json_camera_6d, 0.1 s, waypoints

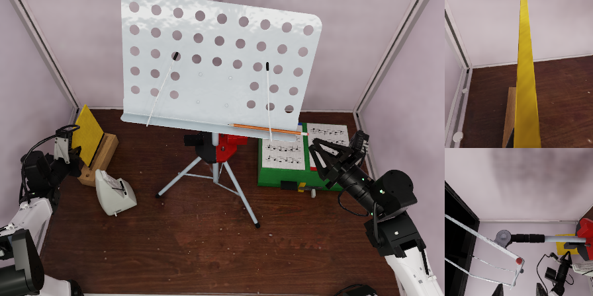R 213 -4 776, -66 -68 32, -8 48 87, 28. L -465 5 1093, 20 -58 79, 98 19 -10, 5. Camera 1113, 1 -53 -85
{"right": {"position": [0.213, -0.004, 0.776], "rotation": [0.747, -0.549, 0.374, -0.080, 0.485, 0.871], "gripper": 0.028}, "left": {"position": [-0.465, 0.005, 1.093], "rotation": [0.092, -0.788, -0.609, 0.976, 0.193, -0.103], "gripper": 0.005}}

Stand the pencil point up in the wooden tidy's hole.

{"right": {"position": [0.214, -0.004, 0.775], "rotation": [0.748, -0.553, 0.367, -0.076, 0.478, 0.875], "gripper": 0.028}, "left": {"position": [-0.463, 0.003, 1.091], "rotation": [0.096, -0.779, -0.620, 0.974, 0.203, -0.104], "gripper": 0.000}}
